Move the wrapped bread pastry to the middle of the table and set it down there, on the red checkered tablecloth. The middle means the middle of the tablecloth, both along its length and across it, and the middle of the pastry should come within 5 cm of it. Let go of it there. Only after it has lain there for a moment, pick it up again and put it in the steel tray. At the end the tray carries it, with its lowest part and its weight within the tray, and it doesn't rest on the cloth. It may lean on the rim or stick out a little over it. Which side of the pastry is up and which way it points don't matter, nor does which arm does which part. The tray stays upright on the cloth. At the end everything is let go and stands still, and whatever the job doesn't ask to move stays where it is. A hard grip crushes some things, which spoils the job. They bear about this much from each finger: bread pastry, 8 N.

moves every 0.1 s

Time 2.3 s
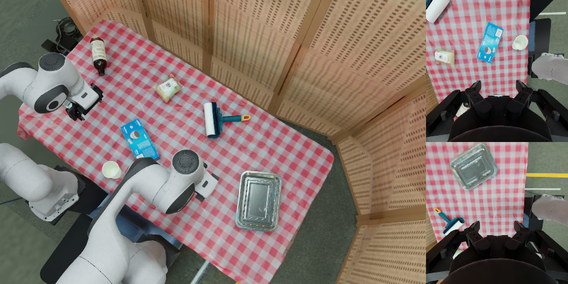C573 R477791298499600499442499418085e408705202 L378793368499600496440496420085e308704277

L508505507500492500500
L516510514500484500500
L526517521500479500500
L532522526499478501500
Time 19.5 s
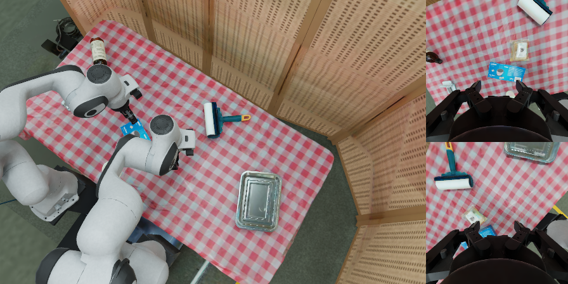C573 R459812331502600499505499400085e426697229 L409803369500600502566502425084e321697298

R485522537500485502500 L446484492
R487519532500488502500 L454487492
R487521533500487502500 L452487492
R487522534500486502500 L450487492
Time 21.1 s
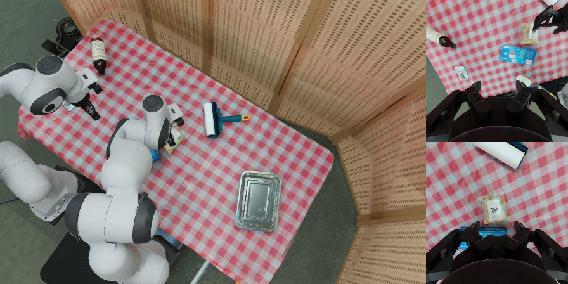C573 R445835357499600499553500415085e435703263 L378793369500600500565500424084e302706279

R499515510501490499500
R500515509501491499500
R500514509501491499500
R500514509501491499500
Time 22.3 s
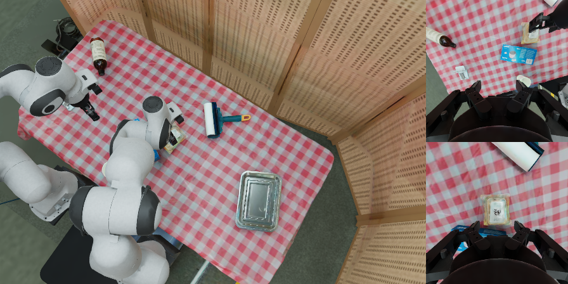C573 R444840359500600500564500423085e436705267 L378793368500600501565501424084e301706278

R501504504
R501502503 L502499501
L502499501
L502499501
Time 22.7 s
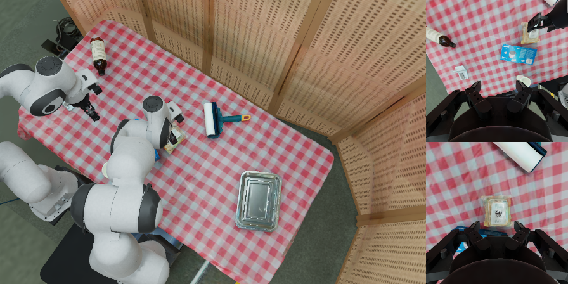C573 R444841360500600500564500424085e437706269 L378793368500600501565500424084e302706278

L501499501
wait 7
R503509501500499500500
R506518503500498500500
R507533505500497500500
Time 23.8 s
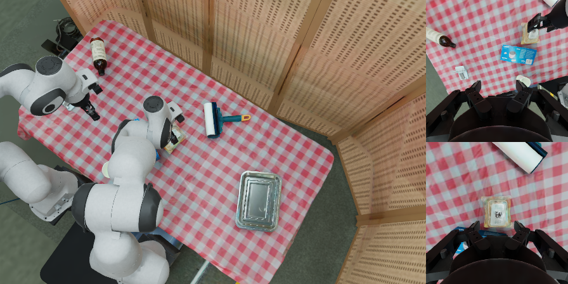C573 R445843360500600500565500424085e438707270 L378793369500600501565500424084e302706278

R508545506499496501500
R506539506499497501500
R505535506
R505530507
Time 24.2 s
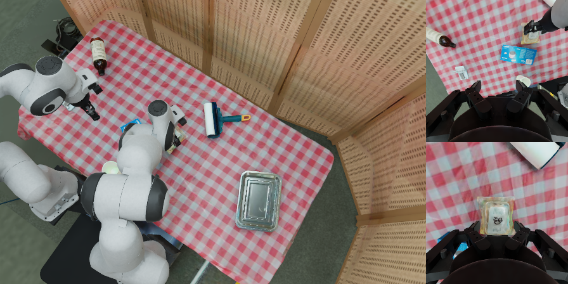C573 R446853360499600499567500426085e440711277 L378793369500600501565500424084e302706278

R504524506
R503521505
R503515505
R503509504
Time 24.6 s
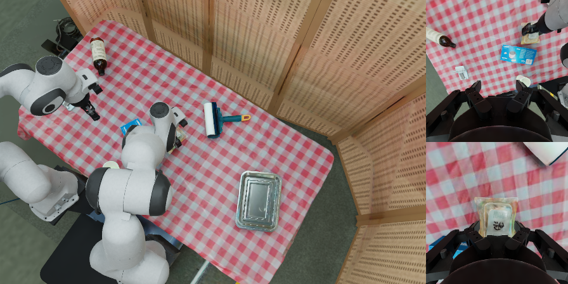C573 R446859361499600499567500426085e442714280 L378793369500600501565500424084e302706278

R503505504
R503503504
R503503504501500499478
R503503503501500499478
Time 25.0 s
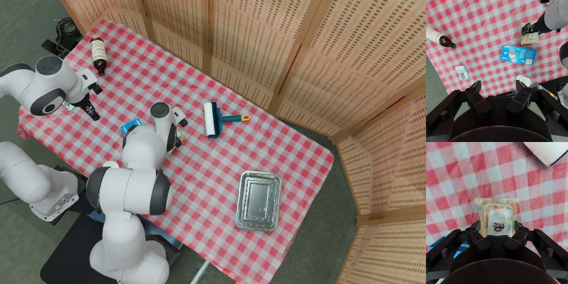C573 R446859361499600500567501426081e442714281 L378793369500600501565500424084e302706278

R502503502500500499483
R501503502500500499492
R500503501
R500503500
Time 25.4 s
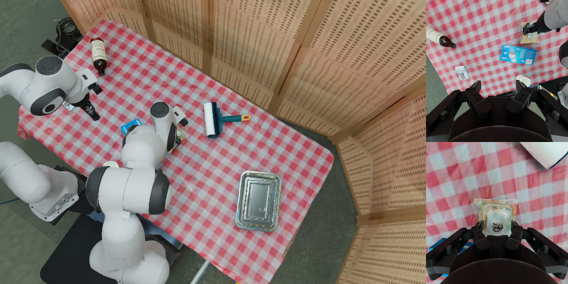C573 R447859362500600500568500426063e441714281 L378793369500600501565500424084e302706278

R500503500
R500503499
R500503499
R499502499
hold
R499488499
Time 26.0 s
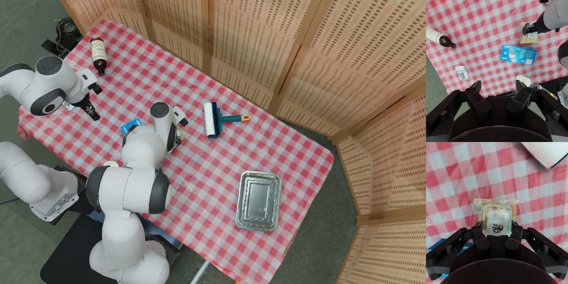C573 R447859362500600500568500426063e441715281 L378793369500600501565500424084e302706278

R499474499
R499461499
R499448498
R498453496
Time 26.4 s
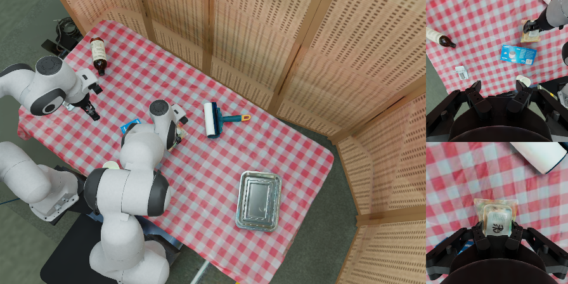C573 R448854363501600501568500426063e441713279 L378793369500600501565500424084e302706278

R497462494
R496474492
R496482490498501502500
R496486489498501503500
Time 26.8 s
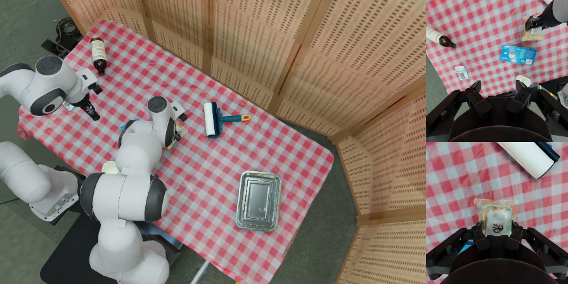C573 R448849364501600501567500426063e440710276 L378793369500600501565500424084e302706278

R497487491
R498489493
R499492495
R499497497
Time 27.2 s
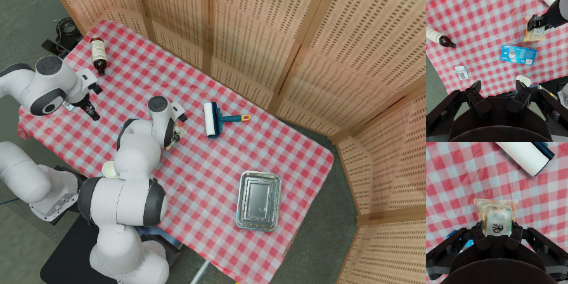C573 R447846362500600500567500426063e439709273 L378793369500600501565500424084e302706278

hold
R500502500
R500502502
R501502503
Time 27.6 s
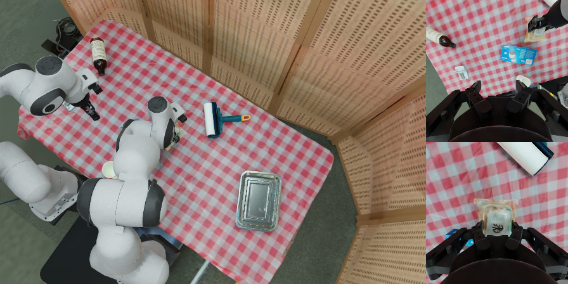C573 R447846361499600500567500426063e439708272 L378793369500600501565500424084e302706278

R501502503
R501502503
R500502503
R500502503
R500502503
R500502503
R505490500
R509479496
R521475487
R530474477
R535475469
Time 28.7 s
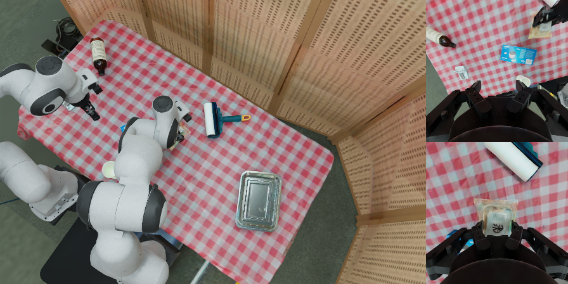C573 R453841360499600501567501426063e440706269 L378793369500600501565500424084e302706278

R537482463
R537488459
R536492458
R525494467
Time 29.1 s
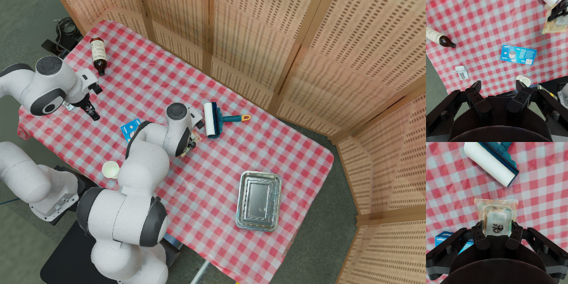C573 R465839351499600500567501426063e441704263 L378793369500600501565500424084e302706278

R524494469
R526494469
R531494466
R525494472
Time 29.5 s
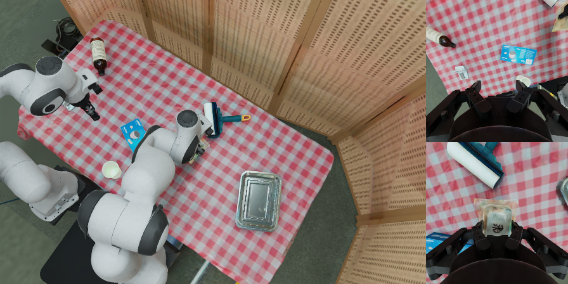C573 R474839344499600499567500426063e442703260 L378793369500600501565500424084e302706278

R526494472
R527495471
R531495468
R524496474
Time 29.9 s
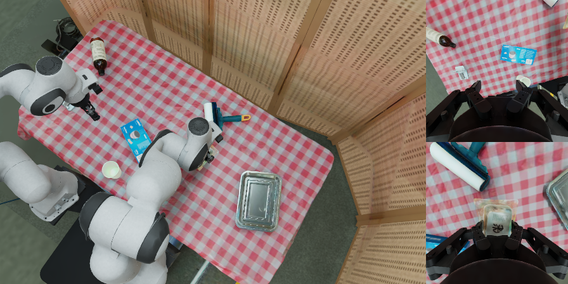C573 R482839338498600499567500426063e443702257 L378793369500600501565500424084e302706278

R526495473
R527495473
R531496470
R524496475
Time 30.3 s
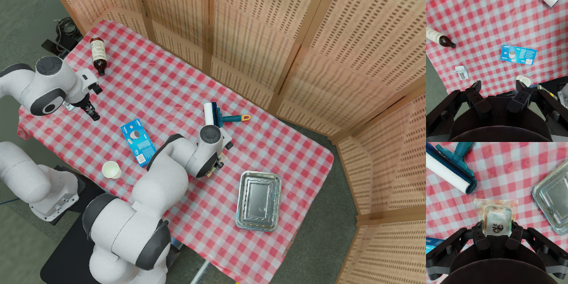C573 R493839330498600498567500426063e445702255 L378793369500600501565500424084e302706278

R525496474
R527496473
R531496470
R524496476
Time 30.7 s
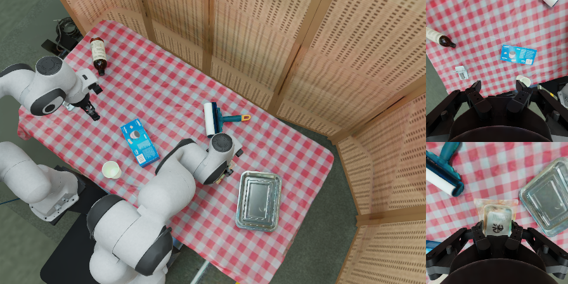C573 R502839323498600499567500426063e447701253 L378793369500600501565500424084e302706278

R525496475
R526496475
R531496472
R524496478
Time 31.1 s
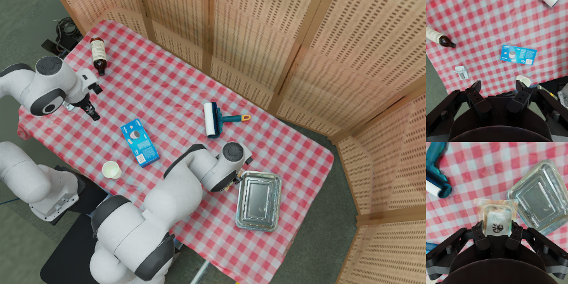C573 R511838315498600499567500426063e449701252 L378793369500600501565500424084e302706278

R527496478
R530496479
R535497476
R528498482
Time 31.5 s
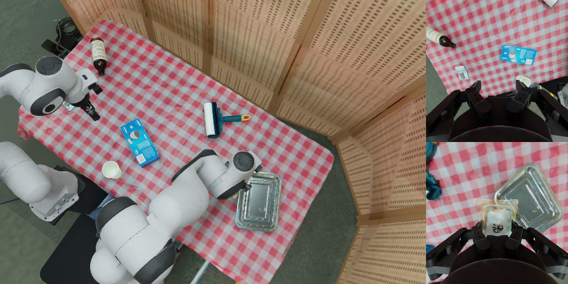C573 R520838308499600500567501426063e450701250 L378793369500600501565500424084e302706278

R530499480
R532501480
R537502477
R529502482
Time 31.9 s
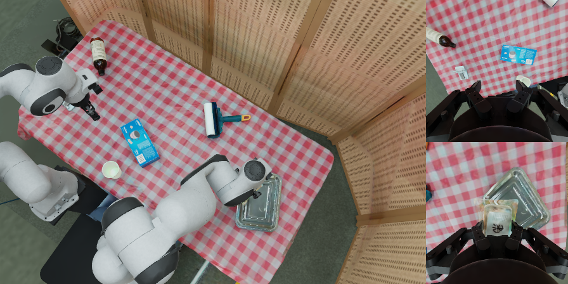C573 R529837301500600501567501426063e453702249 L378793369500600501565500424084e302706278

R530503481
R528504482
R527504483
R525504484
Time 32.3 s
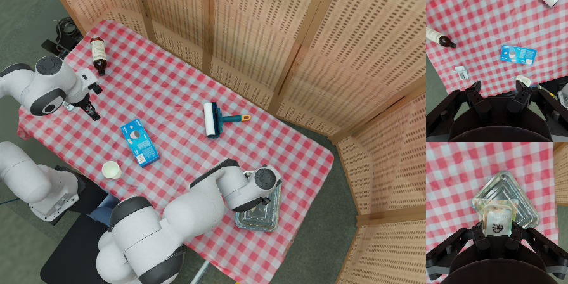C573 R536838296500600501567500426063e456703250 L378793369500600501565500424084e302706278

R521503487
R516504490
R513505492
R510506494
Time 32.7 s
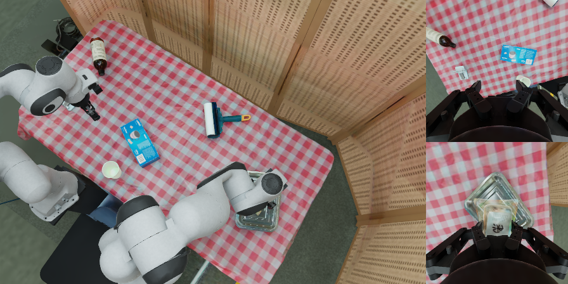C573 R542839292500600501567500426063e459704250 L378793369500600501565500424084e302706278

R509506494
R509506494
R509506494
R509506494
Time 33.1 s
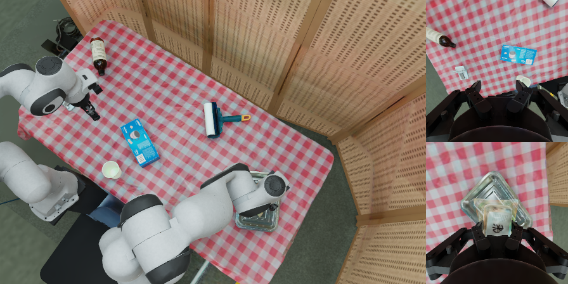C573 R544840291500600500567501426063e461705251 L378793369500600501565500424084e302706278

R508504496
R506503497
R505501499
R504500499
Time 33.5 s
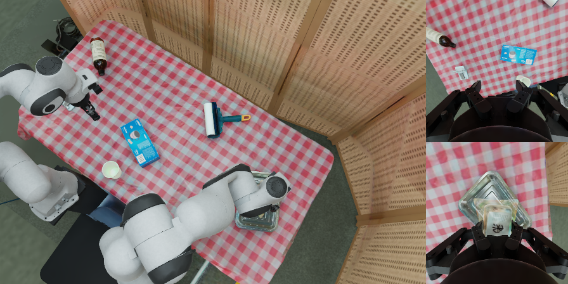C573 R545841290499600500567501426063e462706251 L378793369500600501565500424084e302706278

R503500499
R503500499
R502500499
R502501500
hold
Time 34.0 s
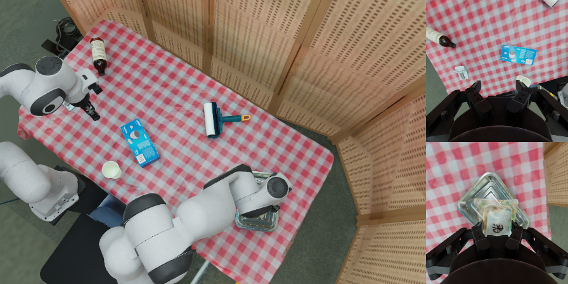C573 R546841290500600500567501426063e462706252 L378793369500600501565500424084e302706278

hold
hold
hold
hold
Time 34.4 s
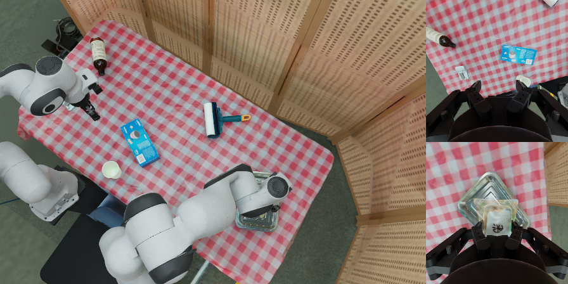C573 R546842290499600500567500426063e462706252 L378793369500600501565500424084e302706278

hold
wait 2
R500509500
R501519501
R503532501
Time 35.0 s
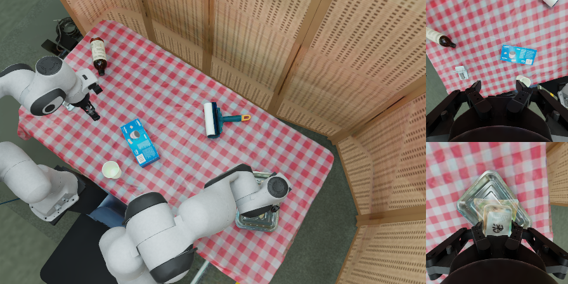C573 R545844290498600500567501426063e464707253 L378793369500600501565500424084e302706278

R505542502
R506540503
R506535504
R506526505
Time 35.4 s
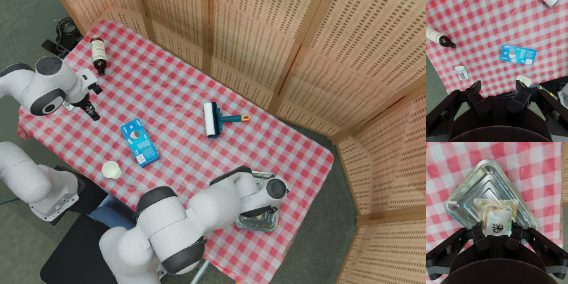C573 R545854289497600498567501426063e469711257 L378793369500600501565500424084e302706278

R506520505502499497500
R506512505502500497500
R506506504502500497500
R505502503502500497522
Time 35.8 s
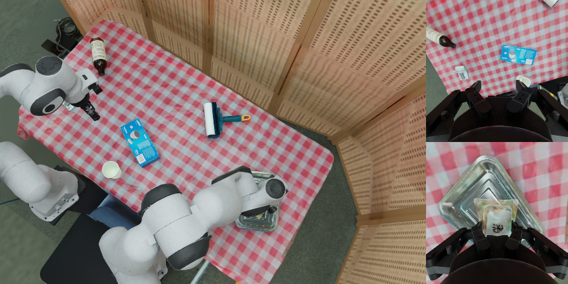C573 R545858290497600498567500426065e471714259 L378793369500600501565500424084e302706278

R505501503502500497522
R504501503502500498518
R503501502502500498509
R502502501
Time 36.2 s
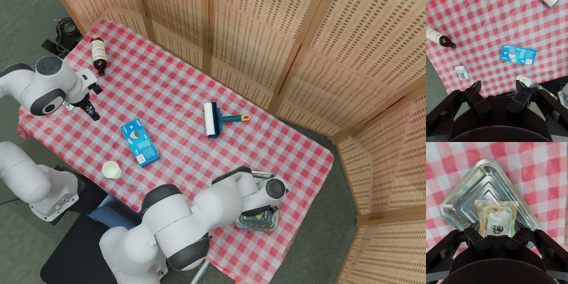C573 R546858290499600499567500426085e472714259 L378793369500600501565500424084e302706278

R501502500
R499502500
R498501500
R498501500
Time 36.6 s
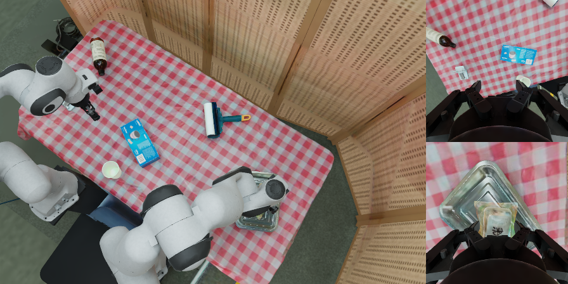C573 R547859291499600500567501426085e472714258 L378793369500600501565500424084e302706278

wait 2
R499489499
R499478499
R499459499
R498443498
R495431496
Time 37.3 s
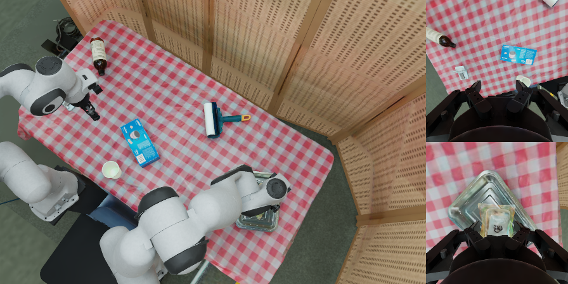C573 R548851292501600502567501426085e468711256 L378793369500600501565500424084e302706278

R493425493
R485438488497500501500
R478453484497501501500
R478473484496501501500
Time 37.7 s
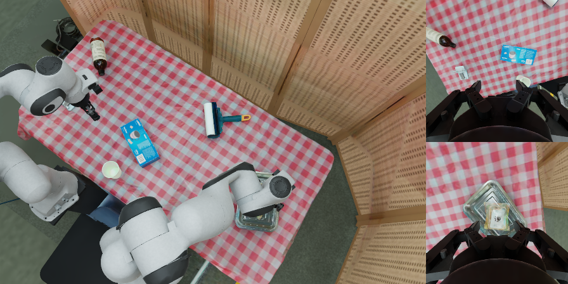C573 R547834291501600503568502427085e460704249 L378793369500600501565500424084e302706278

R481487486496502502500
R486493489496502502500
R490495492496502502500
R492495493496501502500
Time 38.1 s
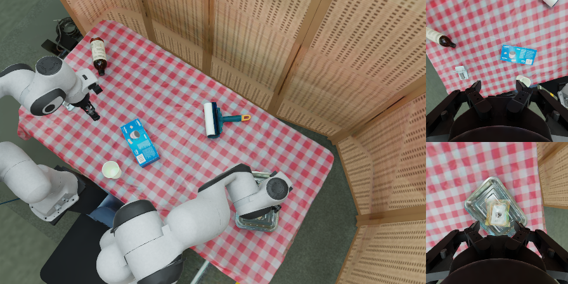C573 R545833290501600503568502427085e457703247 L378793369500600501565500424084e302706278

R493494493496501501500
R494494495497501501500
R496495497
R497496498
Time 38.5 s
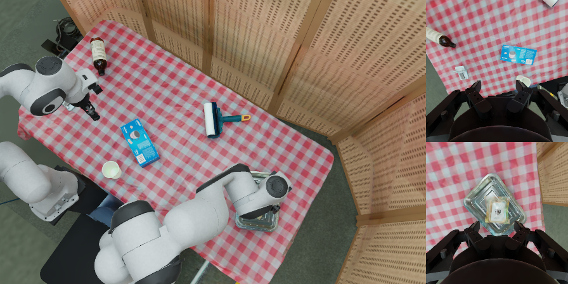C573 R543831289500600500567500426085e456702247 L378793369500600501565500424084e302706278

R499499499
hold
hold
hold
